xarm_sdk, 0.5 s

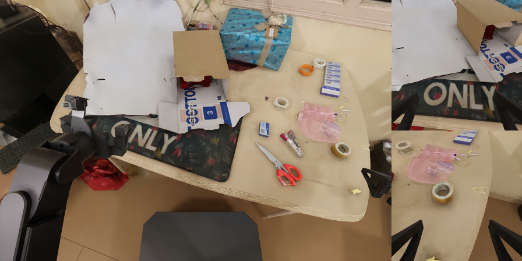R 356 -494 75, 82 -1 -57, -1 -100 1, 87. L 455 242 172, 84 -22 -50, -25 -97 0, 99. Base. Camera 218 27 552, 49 0 -87, 0 -100 0
right.set_servo_cartesian([356.1, -493.8, 75.0, 179.4, -55.2, 0.1])
right.set_gripper_position(742)
left.set_servo_cartesian([455.2, 242.4, 172.4, -180.0, -60.2, -14.6])
left.set_gripper_position(840)
base.move(0.0, 0.0, 0.0)

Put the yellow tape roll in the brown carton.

right.set_servo_cartesian([356.0, -493.7, 74.9, 179.5, -55.2, -0.1])
right.set_gripper_position(740)
left.set_servo_cartesian([455.2, 242.3, 172.2, -180.0, -60.3, -14.5])
base.move(23.7, 6.4, 0.3)
